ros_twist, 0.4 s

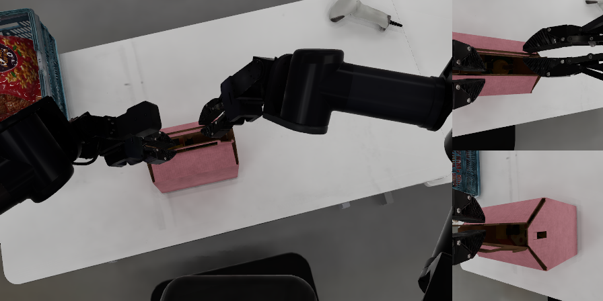R 432 -41 254, 1 54 -84, -100 4 2, 9. L 401 54 255, -2 -54 -84, -100 3 1, 10. Camera 140 -7 1170, 24 -6 -97, -25 -97 0

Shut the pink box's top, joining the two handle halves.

right_twist: {linear: {x: -0.040, y: -0.208, z: 0.029}, angular: {x: 0.60, y: -0.03, z: 0.01}}
right_gripper: {position: 0.019}
left_twist: {linear: {x: 0.040, y: -0.059, z: 0.044}, angular: {x: 0.76, y: -0.03, z: 0.01}}
left_gripper: {position: 0.060}
